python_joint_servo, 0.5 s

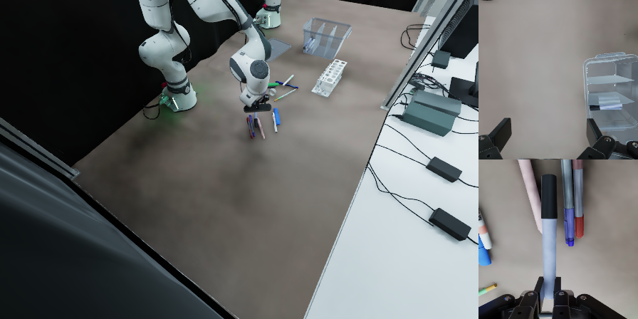R joints -7 10 13 -139 29 131 37, 407 -401 81, -27 38 -88, -82 -57 1, 15. L joints 5 -1 -9 -90 4 88 1, 550 524 478, -1 7 -100, -7 -99 -7, 88. Camera 854 -1146 862, -34 44 -83, 83 55 -6
right.servo_j([-0.121, 0.174, 0.231, -2.428, 0.500, 2.279, 0.654])
right.gripper.move(0.015)
left.servo_j([0.089, -0.015, -0.150, -1.564, 0.073, 1.543, 0.020])
left.gripper.move(0.088)

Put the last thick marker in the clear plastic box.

right.servo_j([-0.120, 0.059, 0.241, -2.452, 0.509, 2.189, 0.687])
right.gripper.move(0.000)
